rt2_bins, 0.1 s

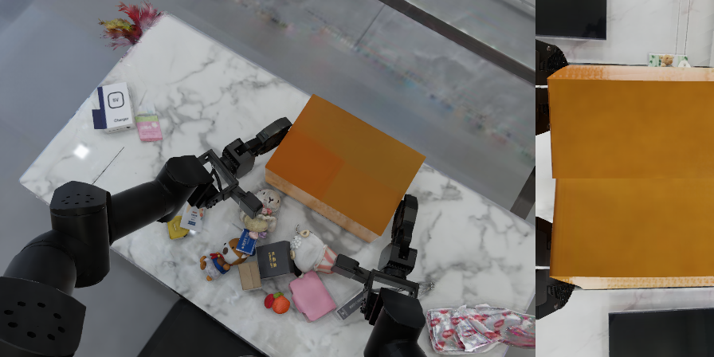R 563 -60 95, 94 30 -15, 16 1 99, 2. L 562 260 95, 94 -30 -15, -16 1 -99, 2. Camera 185 57 1122, 24 16 -96, 55 -83 0

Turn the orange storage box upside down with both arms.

0 127 124 130 129 128 129 249 126 134 130 127 129 127 250
